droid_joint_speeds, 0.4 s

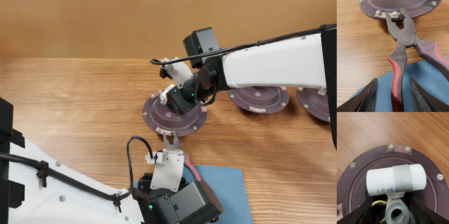R joints 25 116 78 -16 -13 -19, 442 0 88, 42 45 -79, 75 -67 2, 38. L joints -65 102 33 7 -49 -45, 245 22 39, 82 3 -57, -5 -99 -12, 40. Camera 1 -1 531, 67 3 -74, 3 -100 -1

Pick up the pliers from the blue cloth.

[0.00, 0.00, 0.00, 0.00, 0.00, 0.00, 0.66, 0.00, -0.25, 0.18, -0.49, 0.00, -0.06, 0.49]
